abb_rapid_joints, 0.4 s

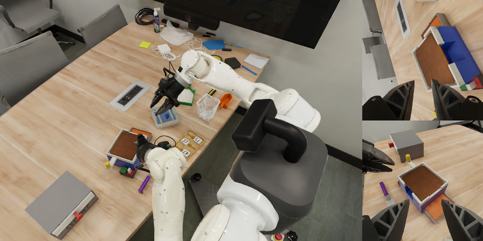R joints -62 -44 75 -100 13 43 68, 469 -153 237, 32 69 -65, 91 -42 0, 42. L joints 77 -67 -48 -125 83 30 -68, 443 20 185, 78 -21 -59, -54 25 -81, 23. Camera 31 322 956, 34 -52 -78, -83 -56 1
T_ROB_R: MoveAbsJ [-62.1,-43.9,75.0,-100.1,12.5,43.4,68.3], vmax, fine, tool0;
T_ROB_R: g_MoveTo 42.2;
T_ROB_L: MoveAbsJ [76.8,-66.7,-47.8,-124.7,83.5,29.7,-68.5], vmax, fine, tool0;
T_ROB_L: g_MoveTo 23.4;

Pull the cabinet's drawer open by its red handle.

T_ROB_R: g_MoveTo 42.1;
T_ROB_L: MoveAbsJ [67.2,-58.2,-53.8,-128.6,73.4,15.1,-81.7], vmax, fine, tool0;
T_ROB_L: g_MoveTo 28.6;
